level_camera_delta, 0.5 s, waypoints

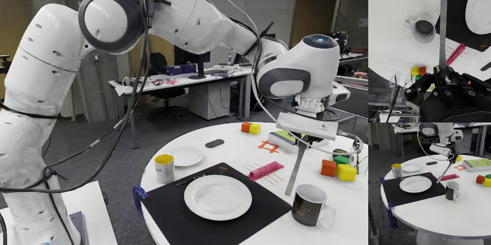R 364 337 643, 21 91 35, -81 -4 59, 21. Camera 577, -1 37 93, 100 4 0

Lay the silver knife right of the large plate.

R380572440458544539479
